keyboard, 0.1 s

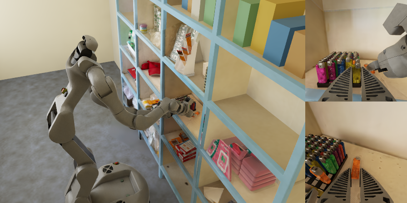R 311 1251 1656, 51 64 57, 74 1 -67, 26. L 208 1211 1673, 86 16 49, 49 0 -87, 23. Base. Camera 1269, 0 56 83, 100 0 0

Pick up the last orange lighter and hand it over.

R> x12 L> z14
